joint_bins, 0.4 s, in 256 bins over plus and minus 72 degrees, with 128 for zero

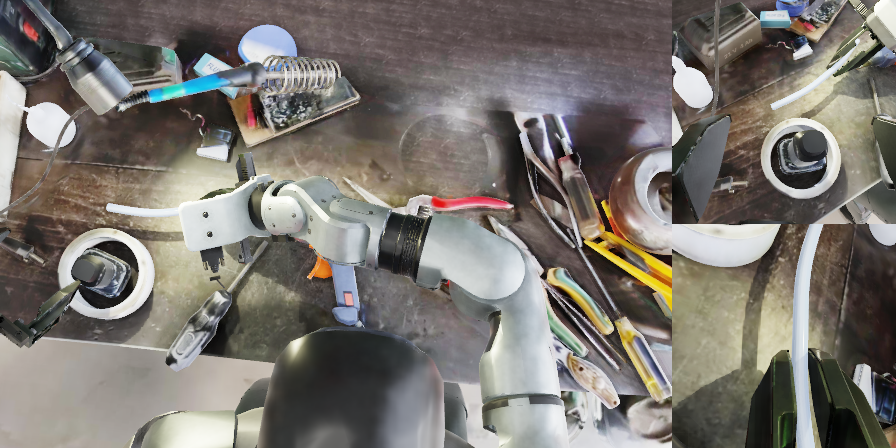R joints -96 -6 77 19 39 27 26, 241 197 48, 2 72 -69, 90 29 33, 9. L joints 43 56 91 -22 -46 51 -78, 143 321 182, 72 -38 -58, -47 -88 -1, 81. Camera 104 27 885, 16 2 -99, 14 -99 0

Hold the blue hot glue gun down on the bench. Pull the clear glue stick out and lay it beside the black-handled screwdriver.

134 145 129 155 118 116 131 0 130 128 128 128 125 126 130 254
